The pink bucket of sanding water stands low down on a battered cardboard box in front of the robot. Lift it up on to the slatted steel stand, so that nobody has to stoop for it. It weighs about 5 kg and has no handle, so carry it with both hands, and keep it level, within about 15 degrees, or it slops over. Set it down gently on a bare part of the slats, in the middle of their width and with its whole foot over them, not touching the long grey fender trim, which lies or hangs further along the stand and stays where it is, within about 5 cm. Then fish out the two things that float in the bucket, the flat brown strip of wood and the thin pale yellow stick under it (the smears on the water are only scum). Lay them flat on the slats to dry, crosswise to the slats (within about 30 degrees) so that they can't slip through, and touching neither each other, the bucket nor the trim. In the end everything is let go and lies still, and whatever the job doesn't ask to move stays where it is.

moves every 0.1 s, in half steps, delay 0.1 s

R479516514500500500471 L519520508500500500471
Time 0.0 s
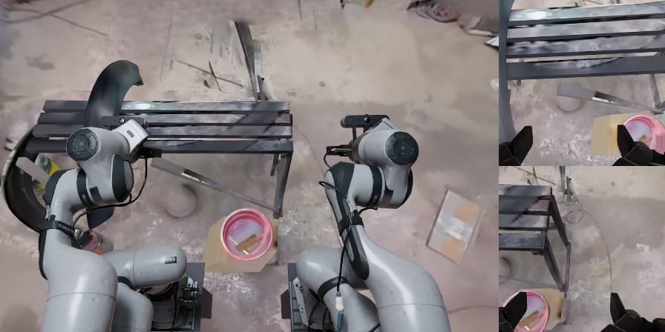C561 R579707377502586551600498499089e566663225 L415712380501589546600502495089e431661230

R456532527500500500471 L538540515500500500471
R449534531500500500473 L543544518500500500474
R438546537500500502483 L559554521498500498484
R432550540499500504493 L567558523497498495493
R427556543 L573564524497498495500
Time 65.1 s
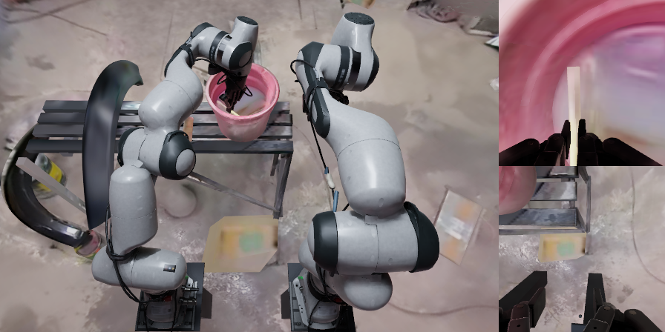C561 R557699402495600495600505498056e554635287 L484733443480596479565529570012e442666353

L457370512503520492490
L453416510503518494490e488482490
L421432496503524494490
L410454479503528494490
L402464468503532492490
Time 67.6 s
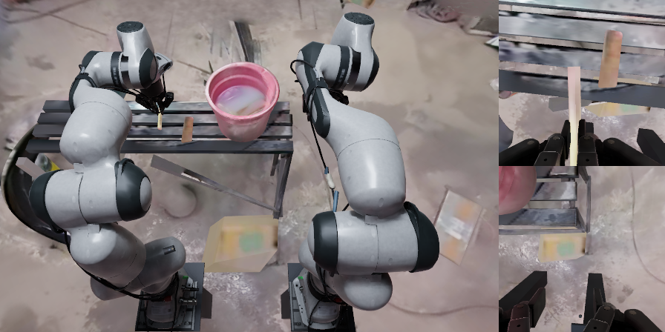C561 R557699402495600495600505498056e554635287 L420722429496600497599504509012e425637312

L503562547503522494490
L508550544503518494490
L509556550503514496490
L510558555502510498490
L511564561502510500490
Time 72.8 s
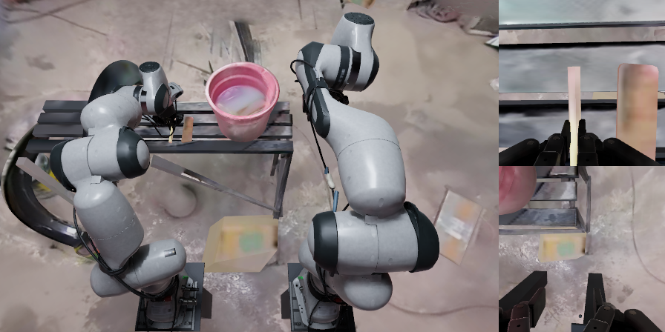C561 R557699402495600495600505498056e554635287 L418773448499600499600501498012e415652341

hold
hold
hold
L500500502500500500520
L500500502500500500520
L500500502500500500519
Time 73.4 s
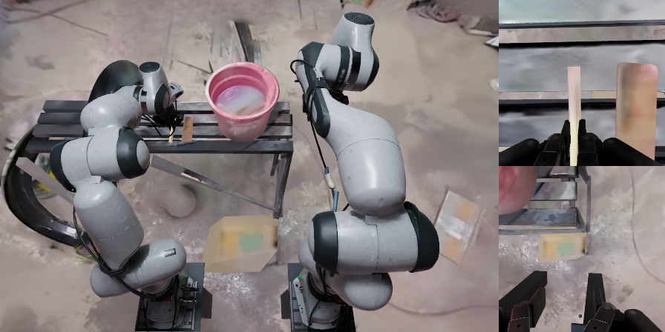C561 R557699402495600495600505498056e554635287 L418773448499600499600501498016e415652341

L500500502500500500512
hold
hold
hold
hold
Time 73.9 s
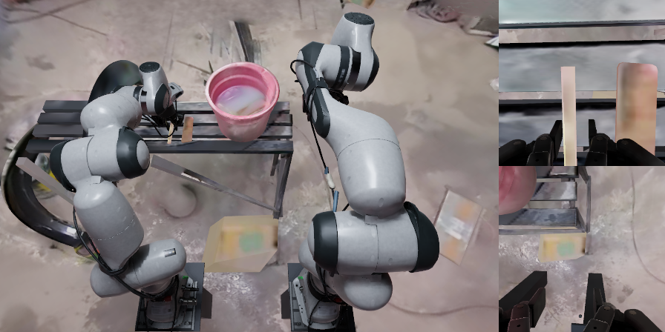C561 R557699402495600495600505498056e554635287 L418773448499600499600501498032e415652341

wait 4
L500480502
L500458502
L497426495
L497400485
L493386472
L491382460
L492396454
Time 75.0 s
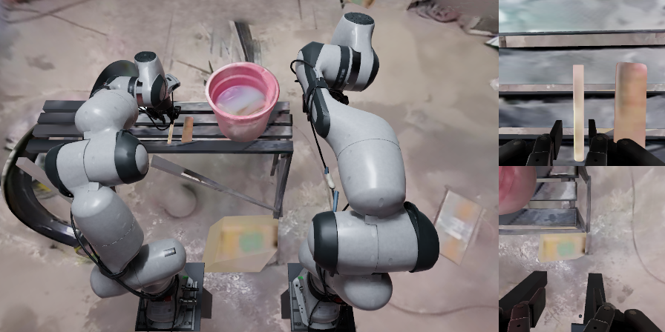C561 R557699402495600495600505498056e554635287 L416759447497600500600503499032e416648335

L493412452497502493500
L499450459497504493500
L505480470497504493500
L512500480497504493500
L513510486498504491500
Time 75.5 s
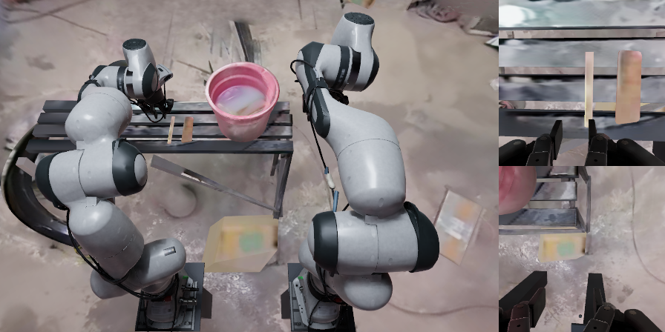C561 R557699402495600495600505498056e554635287 L413745442496600500600504499032e418643326

L512508488498504491500
L512506492499504492500
L507502493499504494500
L505500497
L502498498
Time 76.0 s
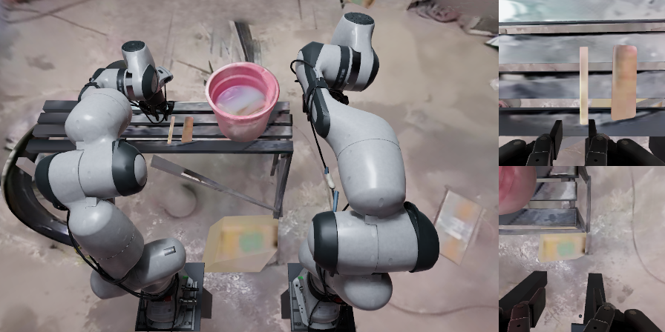C561 R557699402495600495600505498056e554635287 L415746441499600499600501498032e418643326

hold
hold
hold
hold
hold
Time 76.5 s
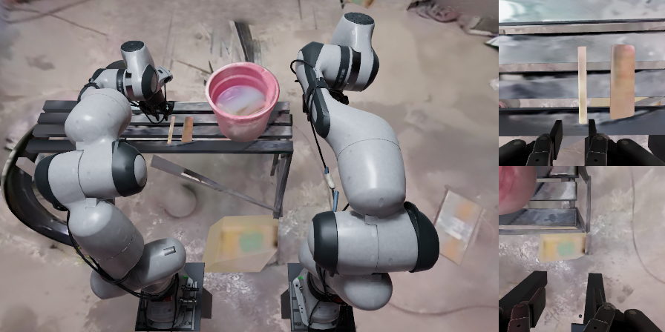C561 R557699402495600495600505498056e554635287 L415746440499600499600501497032e418642326

hold
hold
hold
hold
hold
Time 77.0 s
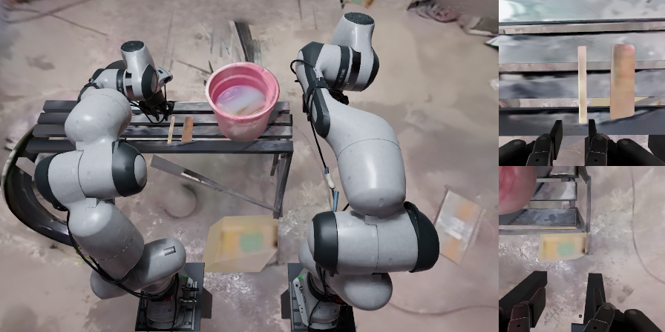C561 R557699402495600495600505498056e554635287 L415746440499600499600501497032e418642326

hold
hold
hold
hold
hold
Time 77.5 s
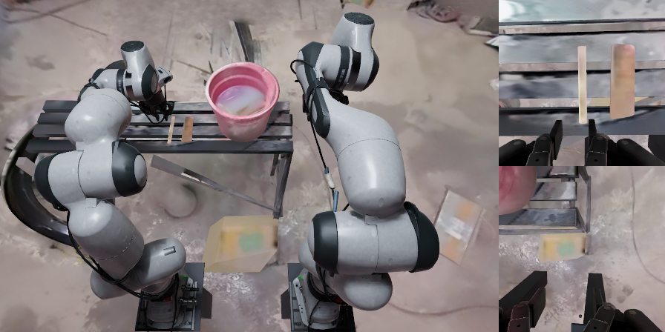C561 R557699402495600495600505498056e554635287 L415746440499600499600501497032e418642326

done
